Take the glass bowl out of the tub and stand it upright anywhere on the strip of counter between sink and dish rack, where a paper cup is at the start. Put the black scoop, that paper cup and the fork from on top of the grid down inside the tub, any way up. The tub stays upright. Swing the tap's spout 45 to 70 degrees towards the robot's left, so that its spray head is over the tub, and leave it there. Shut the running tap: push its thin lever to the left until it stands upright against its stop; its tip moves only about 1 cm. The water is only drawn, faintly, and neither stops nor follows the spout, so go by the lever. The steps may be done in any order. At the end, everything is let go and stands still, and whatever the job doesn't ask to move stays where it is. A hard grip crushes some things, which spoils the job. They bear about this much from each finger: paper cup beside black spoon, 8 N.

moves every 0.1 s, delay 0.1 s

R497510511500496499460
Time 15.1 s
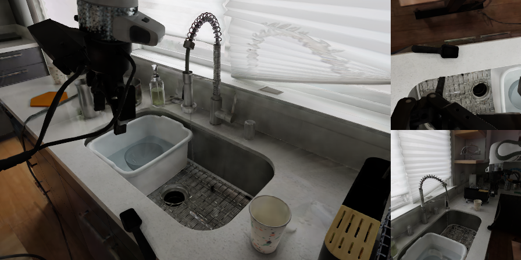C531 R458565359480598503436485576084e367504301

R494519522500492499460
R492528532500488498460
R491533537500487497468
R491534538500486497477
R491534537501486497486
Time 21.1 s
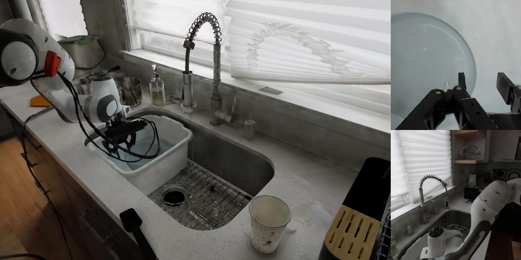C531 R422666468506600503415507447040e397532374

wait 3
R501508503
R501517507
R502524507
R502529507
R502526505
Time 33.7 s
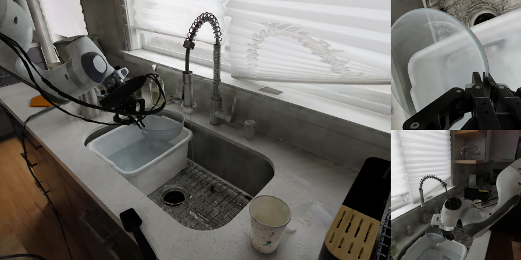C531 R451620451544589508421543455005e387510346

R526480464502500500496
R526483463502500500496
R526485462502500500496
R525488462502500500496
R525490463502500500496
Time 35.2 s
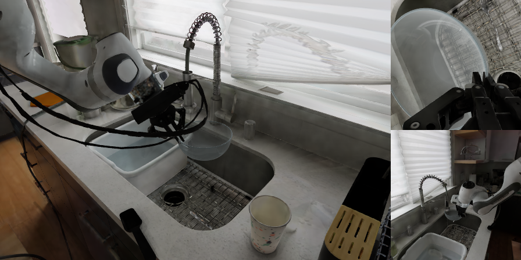C531 R490612413548588501416546470005e391506331

R532499475503500499496
R534500477503500500496
R536501480503501500496
R540502482504502500496
R543501485503502499496
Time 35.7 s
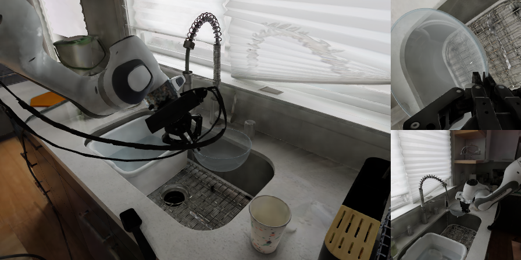C531 R502611401548588498415546475004e393506330

R546502487503502499496
R548502488503503499496
R549503489503503499496
R551503490503503499496
R552503491503503499496
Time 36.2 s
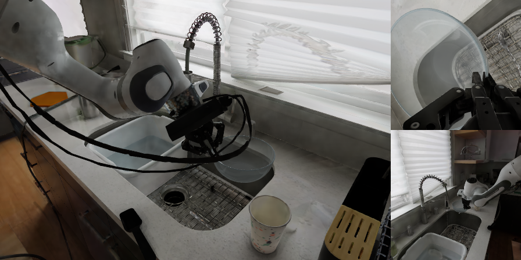C531 R516612392547588495413546482004e398509334

R553503492503503498496
R554504492502503498496
R555504492502503498496
R555505491502503498496
R555505491502503498496
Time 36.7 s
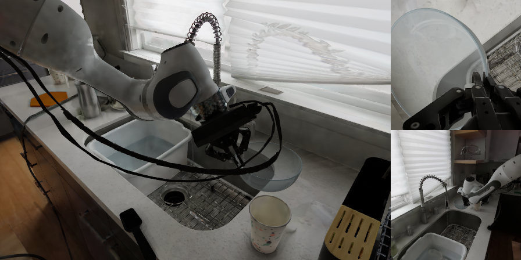C531 R532614386547588492412546489004e406513340

R555505490502504499496
R551508491502504499496
R546510493501504500496
R538511495501503500496
R530513498
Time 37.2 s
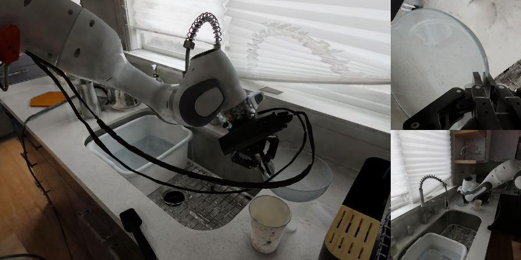C531 R549616381547587489412547496004e415520345

R523514501
R518513501
R513509502
R511507502
R509506502
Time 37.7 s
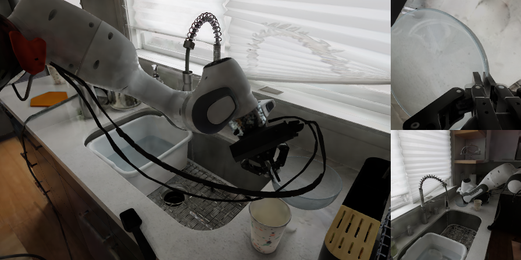C531 R554621380547587487412547497004e420525348

R508507502502498500496
R508509502503498500496
R508508502503498499496
R508506502503498499496
R507507502503498499496
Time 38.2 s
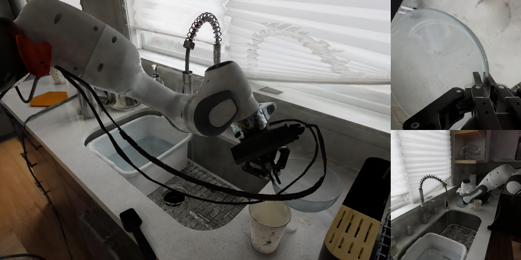C531 R555623380546588486411546497005e421526349

R507507502503498499496
R507508502503498499496
R507508502503498499531
R507508502503498499531
R507508502503498499529
R506509501503498500521
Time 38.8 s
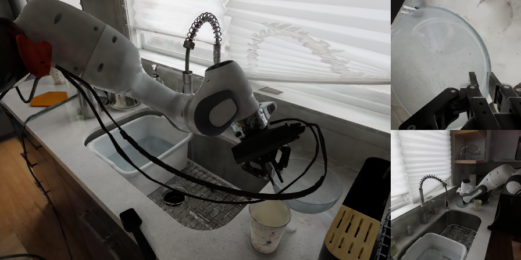C531 R555622380547587487412547497018e422527349

R504510500502498500512
R502508500
R500505501
R499501502
R498499502
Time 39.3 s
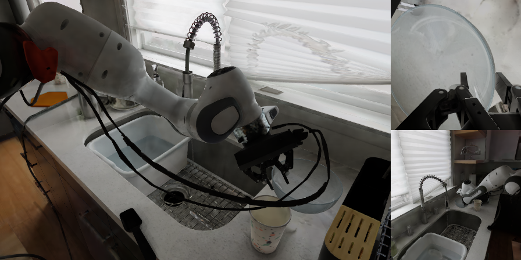C531 R557625380547587489412547497035e423528349

R499498501
R499498499
R499498499
R498499499
R498499499
R498499499
R498499499
R498499499
R498499499
R498499499
R498499499
R498499499
R498500499
R498501499
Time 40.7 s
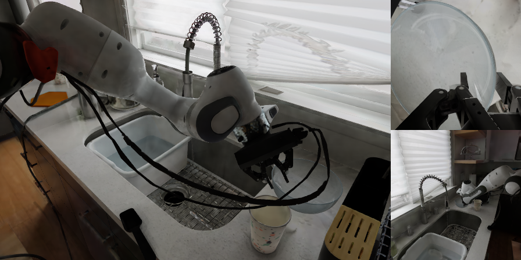C531 R557625380548587490412548496035e423528349

R498501498
R498501498
R498501498
R498501499
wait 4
R489482499
R479465499
R471456494500497502500
R466454488501494504500
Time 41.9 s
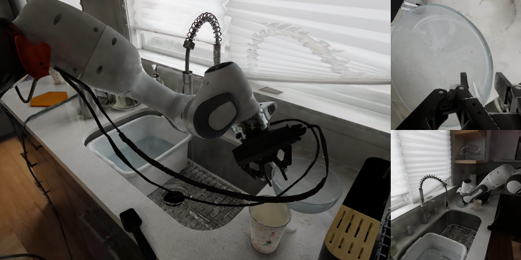C531 R555620380548587490412547496035e421525347

R465461479501492505500
R465469473502490506500
R466477471502489506500
R468481471503488507500
R469483470503488507500
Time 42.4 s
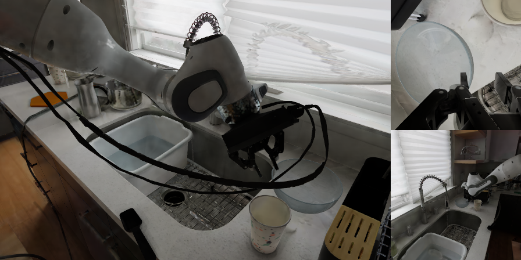C531 R544607372543590495410543487035e410514337

R471484469503488507500
R473486467503488506500
R474488466503488506500
R476492465502488506500
R478495464502487506500
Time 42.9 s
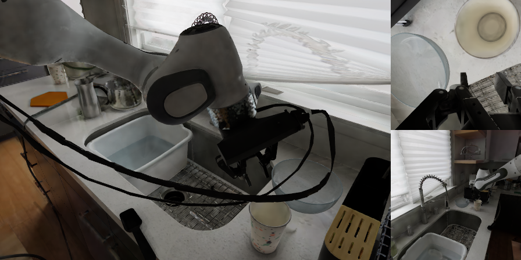C531 R535602359535593503410535475035e402509327

R485497476502491504500
R489501477502492503500
R492503478501492503500
R494505478501492504500
R498503483501495503500
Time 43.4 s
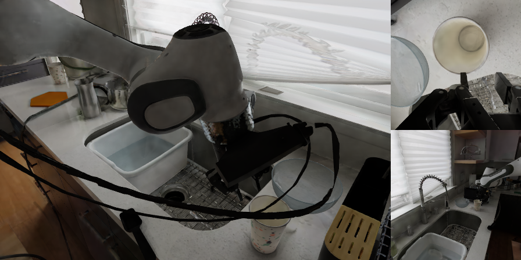C531 R528602348529595509412530464035e398506322

R501503485501496502500
R502503488501496501500
R503504488501496501500
R504504488500497501500
R504504489500498501500
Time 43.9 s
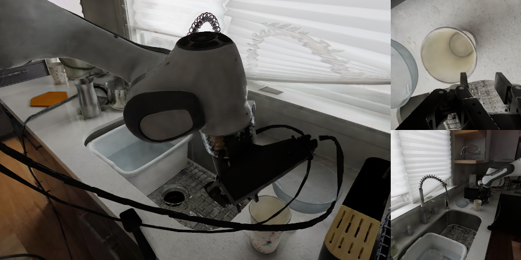C531 R527604343525596511413528459035e398506321

R505504490500498501500
R506504490501498501500
R506504490
R507503492
R508502495
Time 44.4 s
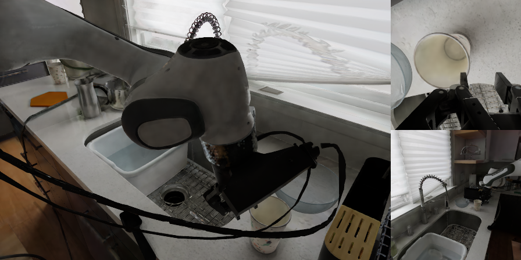C531 R526605340524596512414526456035e398506320

R508501497
R508501498
R508501498
R508500498
R508499499
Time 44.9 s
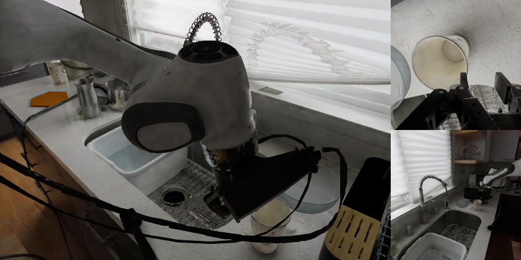C531 R526606339523596512414526456035e398506320

R507499500
R504499501
R501499501
hold
hold
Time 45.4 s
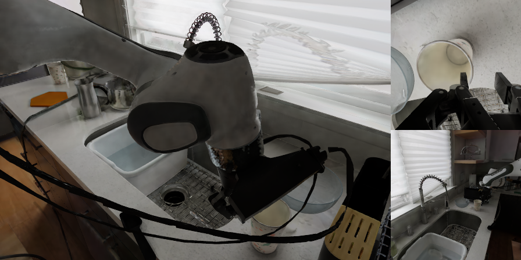C531 R528606339524596512414527456035e400507321

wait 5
R503507502
R508515504
R510524505
R513531504
R515529503
R515524501
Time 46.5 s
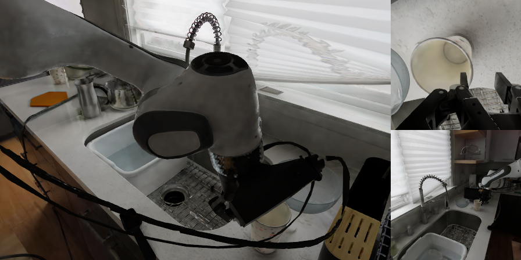C531 R528611341521597513413525457035e402508323

R515518501
R513513500499500497500
R512509500499499497500
R511507500499500497500
R511506500499500497500
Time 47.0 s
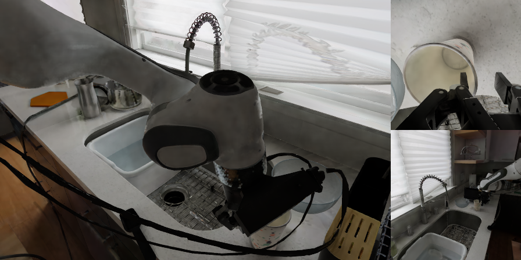C531 R529617341521597512413524456035e406510325

R510505500499500497500
R510504500499500497474
R509503499500500497474
R509503499500500497476
R509503499500500497485
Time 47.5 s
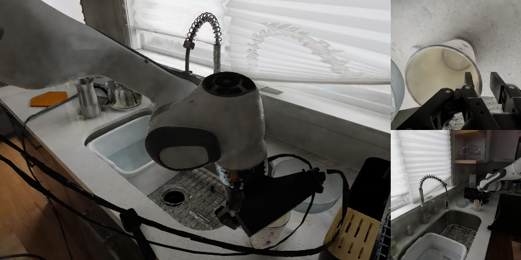C531 R530618342521597512413524456019e407510325

R507503499499500497494
R505502500
R502501500
hold
hold
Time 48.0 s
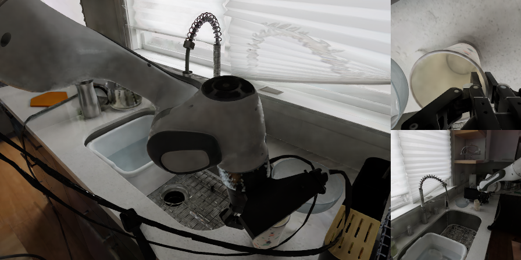C531 R532619341523597512414526456008e408511326

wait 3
R502498502503500494500
R506497503506500488500
R505493505508500486500
R501490504508500487500
R497480503506500491500
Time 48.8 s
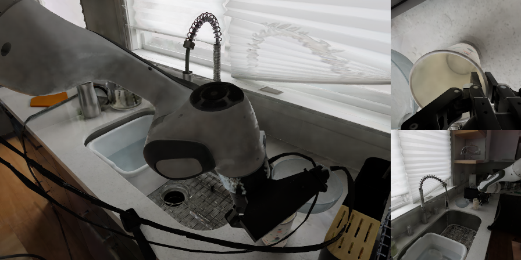C531 R537618343534593516418538457008e408511326

R495472503505500494500
R495466503504500495500
R495464504504500496500
R493475503503500498500
R492486502
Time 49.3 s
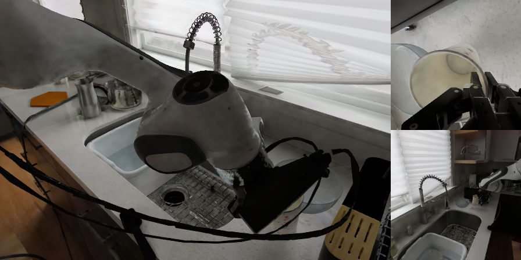C531 R539608344542588520421547459008e404509324

R490495501
R490501501
R490502501
R490501500
R490501500
R492499500
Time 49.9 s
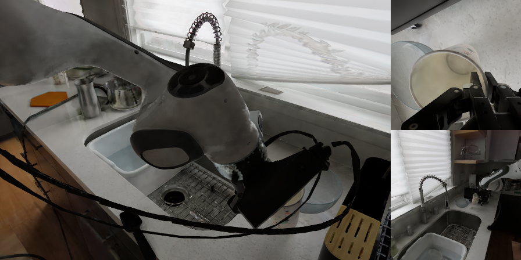C531 R539606344543588521422548460008e403508323

R494498500
R496498500
hold
hold
hold
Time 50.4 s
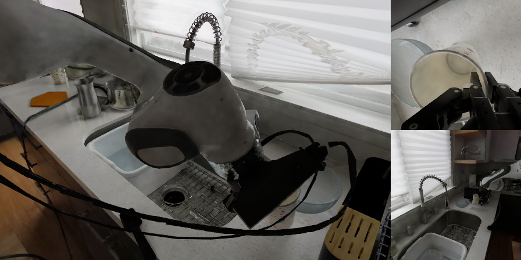C531 R537605344542588522421547460008e401507322

R501502500
R502501500
R502501500
R502501500
R502501500
R502501500
R502501500
R502501500
R502501500
R502501500
R502501500
R502500500
R502500500
R502499500
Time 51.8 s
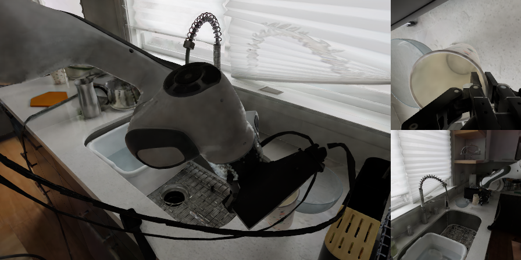C531 R536606344541588521421547460008e401507322

R502499500
R492500510
R482501521500499499500
R472502530
R464502535500498499500
R459501536
R456500534
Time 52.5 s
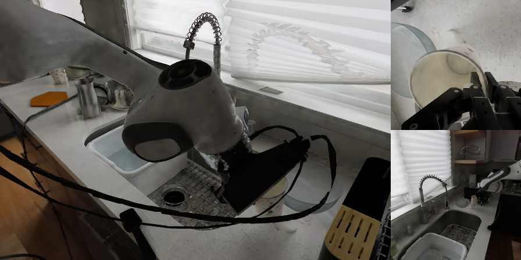C531 R532608352540589521421545458008e399507323

R456499533501498498500
R455500532501498498500
R456500532502498498500
R456500532502499498500
R457500532501499497500
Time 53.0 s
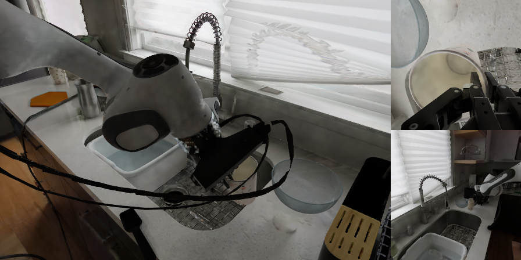C531 R519609366539589522422545456008e392505321

R457500532501499497500
R457500533501498498500
R458500533502498498500
R459500532502498498500
R460500532502498498500
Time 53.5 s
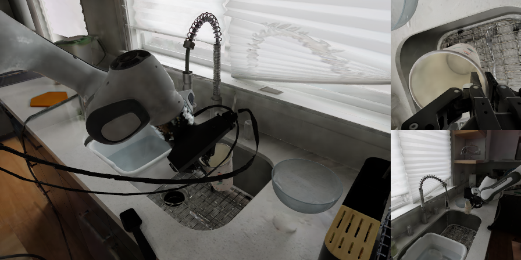C531 R506610380539589523423545454008e387504321

R460500532502498498500
R460500532502498498500
R461500532
R461500532
R462499533501499498500
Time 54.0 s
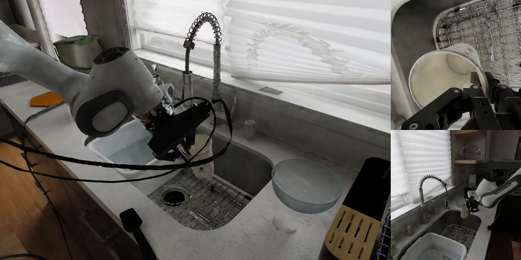C531 R494611393539589524425545452008e383503321

R462499533
R464499532501498499500
R465500531
R466500530
R466500531
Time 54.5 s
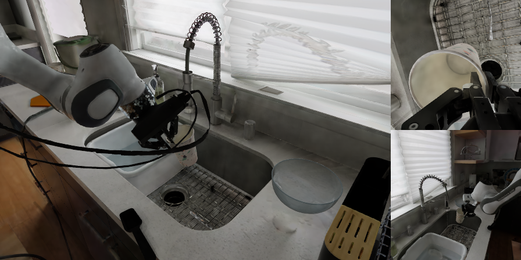C531 R481612407538589525426546451008e381503323

R466500533500499500500
R468500534
R470500535499498501500
R473500537
R475501539
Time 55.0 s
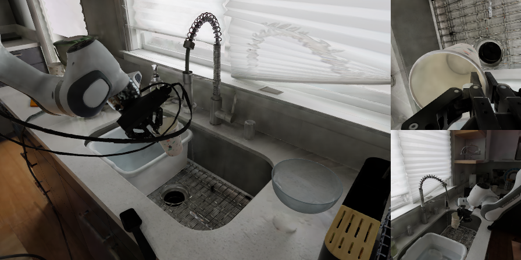C531 R469612421538589526427546450008e379504325

R476502541499498502500
R476505543499498502500
R477507543498498502500
R478510544498498502500
R478512544498498502500
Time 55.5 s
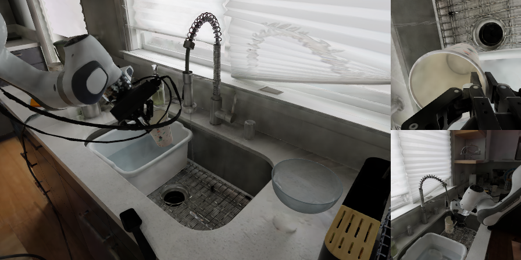C531 R460613435537589526428545448008e382505330

R480516544498498502500
R481518544498498503500
R482521544498499503500
R483524544498500503500
R484526544497500503500
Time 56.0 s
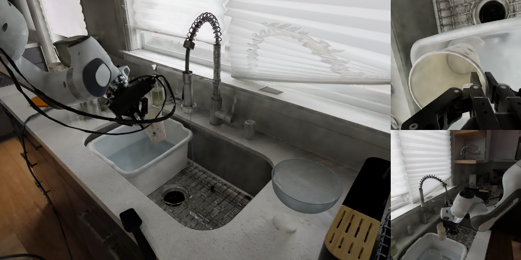C531 R452618450534590526428543445008e390508338

R484529543497500504500
R486531542497500504500
R487532542497500503500
R488534541497500503500
R489536540497500502500
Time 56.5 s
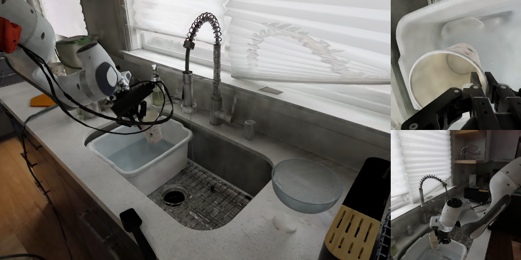C531 R446628464530592524426538445008e399514349

R491537539497500502500
R492538538497500502500
R492538538497500502500
R492538538497500501500
R491538538497499501500
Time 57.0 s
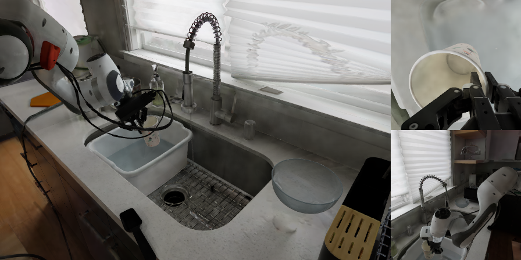C531 R442641476526594521424534444008e406524361

R491538538497499501500
R492540536497499501500
R493542534497500501500
R494541528497500501500
R496539522497500500500
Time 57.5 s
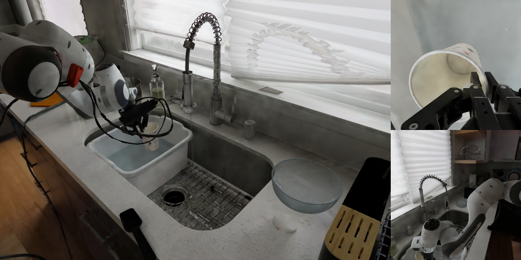C531 R439655487523595519423530443008e409537372

R497527515
R498523511498499499500
R498519508
R498518506498499499500
R498514504498499499500
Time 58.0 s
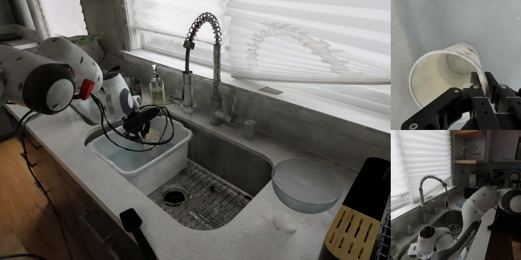C531 R439665491521596518422527443008e411546377

R497513504498498499500
R497511503498498499500
R497510503497498499500
R497511503498498499500
R497511503498498498500
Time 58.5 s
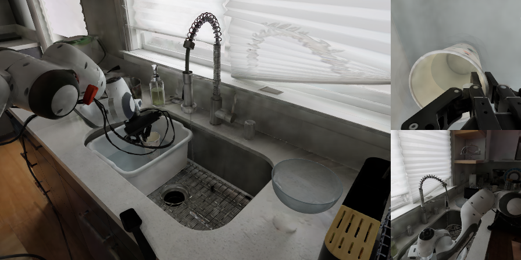C531 R439669491520597517421526444008e412549379

R496510502498498498500
R496508502498497498500
R496506503498497498500
R497505503499497498500
R497504502499497498500
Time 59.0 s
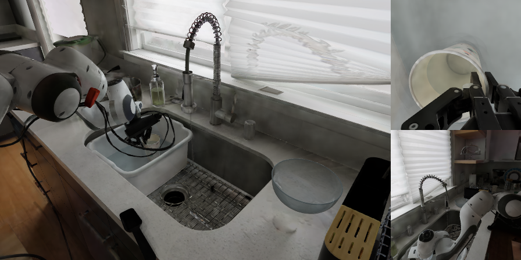C531 R439672491520597516421525444008e412551380

R497503502499497498527
R497502502499497498527
R496502502499497498524
R496502502499497498515
R496502502499498498507
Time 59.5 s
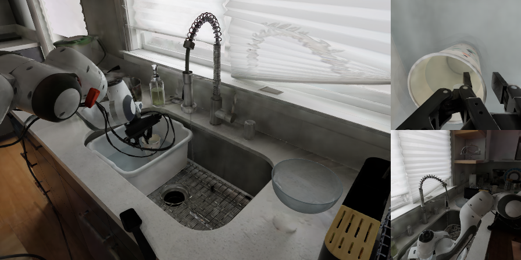C531 R439672491520597516422526443031e411551380

R498501502
hold
hold
hold
hold
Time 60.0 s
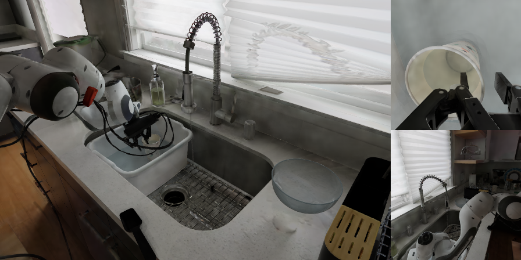C531 R438672492522596516423527442035e410551381

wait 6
R495479494
R491458489
R491446477499500502537
R492441462498500502537
R497450447496500503535
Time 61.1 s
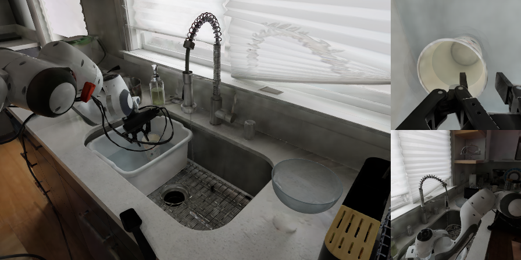C531 R437664493521596517423527442041e410547379

R500461438496500503527
R501470434495500503518
R500475433496500503510
R499476435496500503500
R499476436497500503500
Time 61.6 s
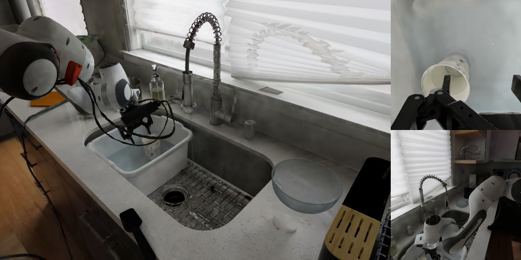C531 R440652477518597513422522442072e410532367

R499475438498500503500
R500474438498500503500
R500475439499501503500
R501476439499501502500
R501477439499500502500
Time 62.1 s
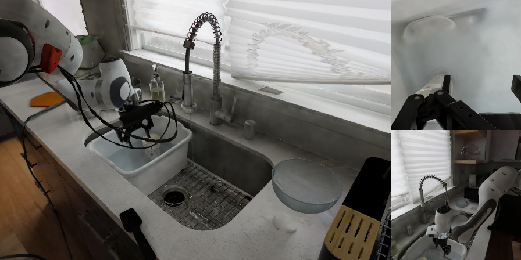C531 R443645460513599509421516441072e407521355

R501478440499500502500
R501479440499500502500
R501480440499501501500
R502481439498501501500
R502482438
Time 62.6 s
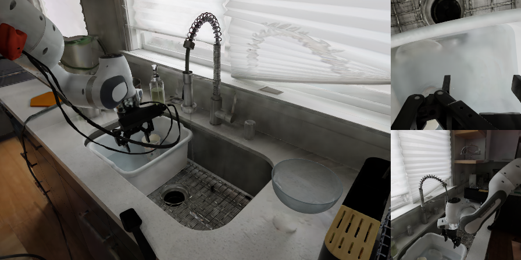C531 R446638443509599508420511441072e401513345

R502483438
R501483437498501500500
R501484436
R502484436498501500500
R503485435
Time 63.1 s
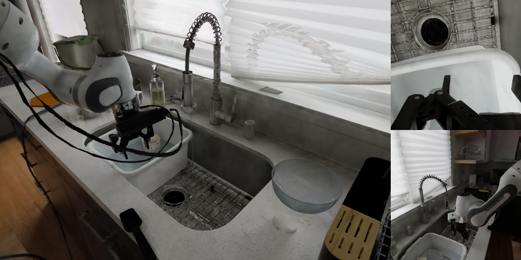C531 R449633425506600507420509441072e391507336

R504486435498501500500
R503488436
R503489436498501500500
R502489437
R502490437498502500500
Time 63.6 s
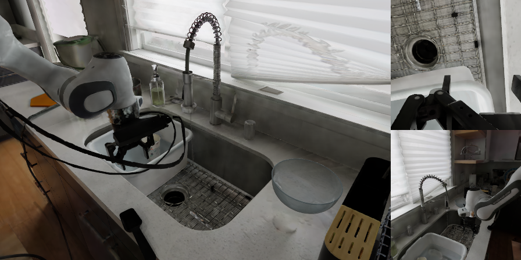C531 R452630407504600505420506440072e381504328

R502490438
R501490438498502501500
R501490439
R501491440499502501500
R501491441499502501500
